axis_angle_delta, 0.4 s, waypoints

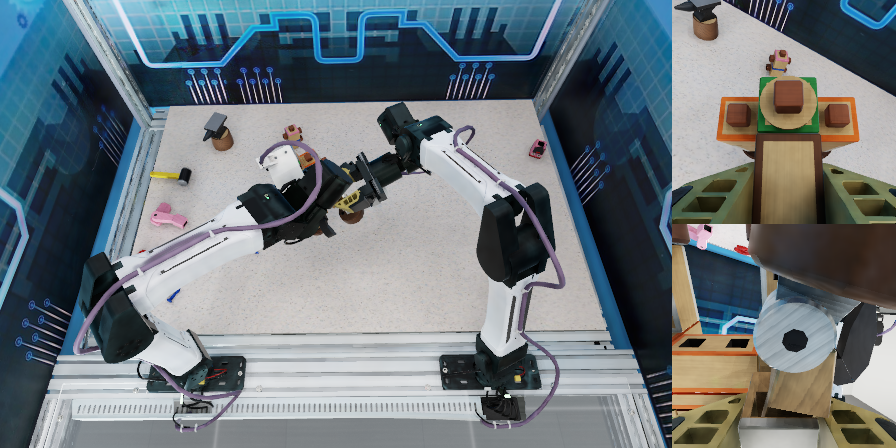R 298 7 230, -32 88 -34, -90 -40 -18, 31. L 320 79 258, 83 10 -55, 32 -89 33, 31. Camera -165 -2 933, 49 1 -87, -1 -100 -2

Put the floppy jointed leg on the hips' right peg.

right position: 0.0 0.1 -0.3; rotation: -0.68 -0.73 -0.10 0.5; gripper: 1.7
left position: 0.0 0.0 0.0; rotation: 0.60 0.80 0.07 0.1; gripper: 1.8
